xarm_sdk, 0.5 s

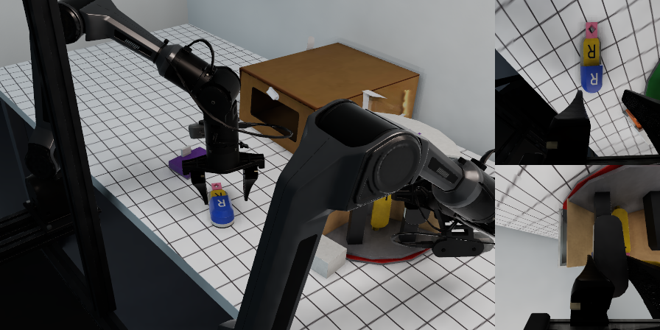R 445 -194 139, 48 74 -47, -83 55 1, 46. L 230 68 70, 8 7 -99, 86 -51 3, 65. Camera -207 -587 626, 51 68 -53, 80 -60 0
right.set_servo_cartesian([445.3, -194.2, 139.4, 178.4, 61.9, -125.1])
right.set_gripper_position(390)
left.set_servo_cartesian([229.7, 67.7, 70.3, 178.2, -5.9, 59.8])
left.set_gripper_position(556)

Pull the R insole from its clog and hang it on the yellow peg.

right.set_servo_cartesian([445.0, -194.1, 139.5, 178.5, 61.8, -125.0])
right.set_gripper_position(5)
left.set_servo_cartesian([230.1, 74.3, 62.9, 181.0, -6.1, 61.9])
left.set_gripper_position(560)
